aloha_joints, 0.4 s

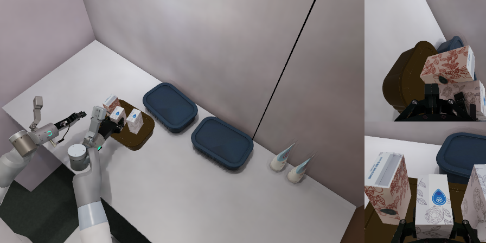R joints 39 -6 -57 -75 47 26 -49, 600 104 127, 91 21 -35, 22 -98 -2, 31. L joints 0 10 3 -122 -77 18 54, 526 224 143, 93 -1 -38, 32 -50 81, 0. Camera 247 -481 1120, 43 31 -85, 59 -81 0
[-0.003, 0.169, 0.059, -2.132, -1.352, 0.309, 0.949, 0.00, 0.688, -0.106, -0.997, -1.315, 0.819, 0.457, -0.851, 0.45]

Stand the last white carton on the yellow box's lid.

[-0.003, 0.169, 0.059, -2.132, -1.352, 0.309, 0.949, 0.00, 0.717, -0.086, -1.037, -1.312, 0.858, 0.439, -0.870, 0.67]
